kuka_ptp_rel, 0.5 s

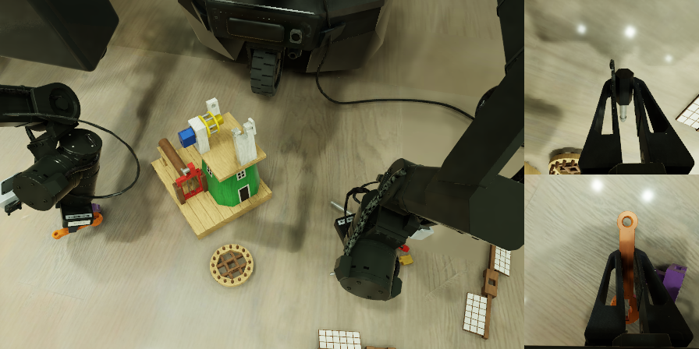R joints 25 110 -49 -64 -43 48, 301 -239 49, 31 -31 -90, -78 -62 -6, 10. L joints -15 104 -50 -35 13 -128, 254 249 44, -1 -1 -100, 84 54 -1, 13. Camera 516 163 642, -56 -14 -82, -25 97 0

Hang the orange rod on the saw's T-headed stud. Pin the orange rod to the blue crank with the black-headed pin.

R: PTP_REL {A1 -1.44, A2 -1.73, A3 7.02, A4 -6.80, A5 13.35, A6 -4.38}
R: GRIP(0.0)
L: PTP_REL {A1 -1.53, A2 0.64, A3 -2.07, A4 2.23, A5 0.49, A6 11.13}
L: GRIP(0.0)
